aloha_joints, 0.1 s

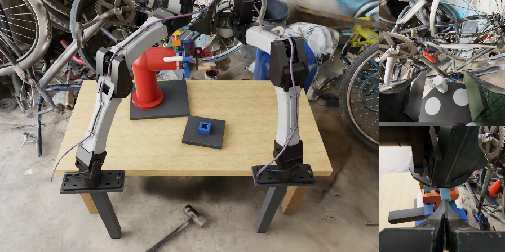R joints 17 115 97 18 -63 0, 465 -30 770, 17 99 1, 99 -17 0, 0. L joints -42 126 134 -20 -48 9, 520 39 822, 98 11 -13, 7 -95 -29, 60. Camera -578 26 1402, 66 -3 -75, -4 -100 0
[-0.734, 2.194, 2.341, -0.348, -0.833, 0.151, 0.68, 0.296, 2.000, 1.691, 0.319, -1.107, 0.005, 0.00]

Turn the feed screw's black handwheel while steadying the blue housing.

[-0.525, 1.959, 2.122, -0.426, -0.669, 0.168, 0.69, 0.243, 1.990, 1.673, 0.319, -1.075, 0.008, 0.00]
